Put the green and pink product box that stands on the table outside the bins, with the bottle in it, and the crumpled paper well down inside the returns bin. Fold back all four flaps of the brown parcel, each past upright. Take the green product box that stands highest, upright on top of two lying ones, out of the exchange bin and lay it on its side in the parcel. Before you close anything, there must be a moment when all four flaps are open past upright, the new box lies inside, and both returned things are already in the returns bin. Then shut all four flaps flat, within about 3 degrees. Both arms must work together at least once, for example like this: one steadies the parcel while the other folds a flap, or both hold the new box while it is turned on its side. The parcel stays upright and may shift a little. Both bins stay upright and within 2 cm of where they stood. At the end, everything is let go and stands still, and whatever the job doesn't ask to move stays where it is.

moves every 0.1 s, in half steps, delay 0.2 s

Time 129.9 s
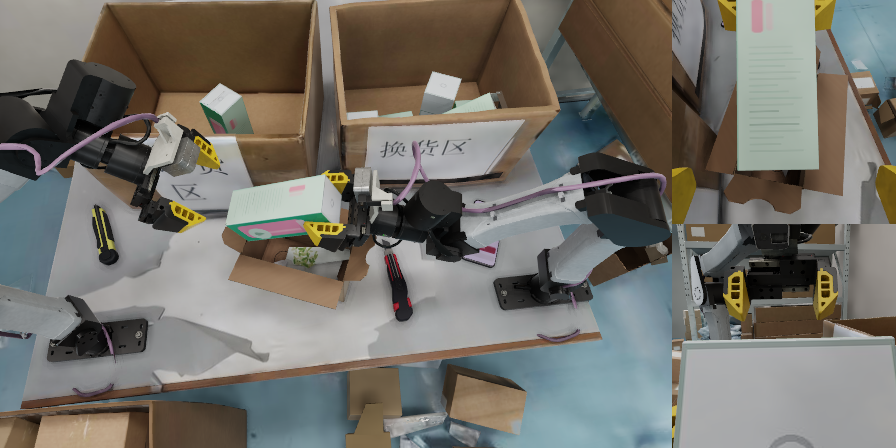C564 R486640329403476509509500600068 L450631330576565492491499400093

R506478498502500506490
R506478500502500506490
R504490500500500502490 L508524501498500496500
R500502502500500500490 L514546503497500492500
L520564506495500488500
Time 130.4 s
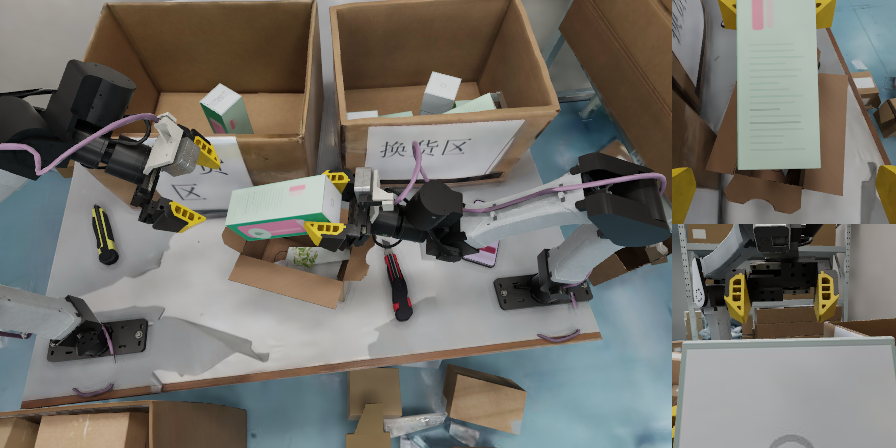C564 R486640328404475509509500600068 L450631330576565492491499400093

L522552506497500484500
L520522506504500480500
L524502504506500480500
L524496500507500485500
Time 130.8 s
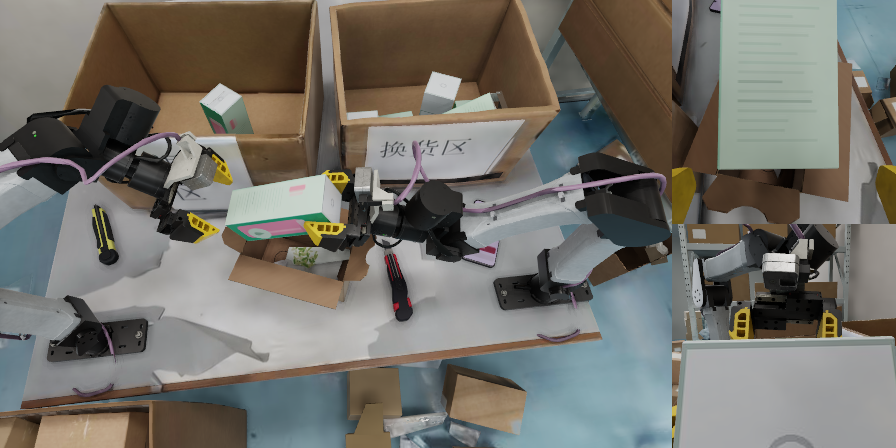C564 R486640328404475509509500600068 L452644331576564489491493401093

L520494498505500488500
L519500493505500492500
L519502491504500494500
L517508491
